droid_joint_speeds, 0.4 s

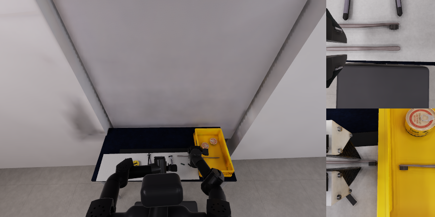R joints -44 -16 51 -39 -143 -17 -49, 600 -247 22, 28 0 -96, -96 3 -28, 19. L joints -60 9 -101 -76 25 66 -28, 408 27 60, 8 0 -100, -100 -2 -8, 21. Camera -55 -47 1398, 69 4 -73, 2 -100 -4

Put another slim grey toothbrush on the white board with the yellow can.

[-0.05, 0.06, 0.00, 0.15, -0.01, 0.05, 0.05, 1.00, 0.00, 0.00, 0.00, 0.00, 0.00, 0.00, 0.00, 0.73]
